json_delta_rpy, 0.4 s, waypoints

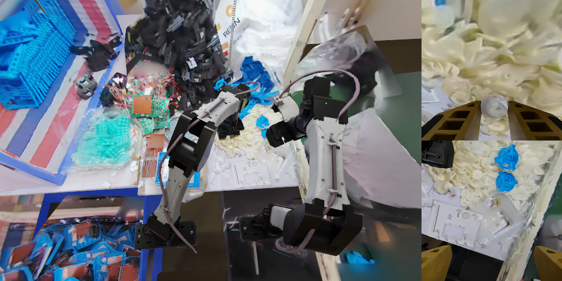R 256 -226 206, 32 7 -94, 35 -94 4, 77. L 351 -64 31, -4 2 -100, 16 -99 -3, 23. Camera -85 29 842, 46 -3 -89, -7 -100 0

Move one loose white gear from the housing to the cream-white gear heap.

{"right": {"position": {"x": -14.4, "y": 2.5, "z": -58.4}, "rotation": {"roll": -4.1, "pitch": 3.4, "yaw": 22.1}, "grip": 0.81}, "left": {"position": {"x": 4.1, "y": -2.4, "z": 13.1}, "rotation": {"roll": -1.0, "pitch": -1.7, "yaw": -0.9}, "grip": 0.41}}
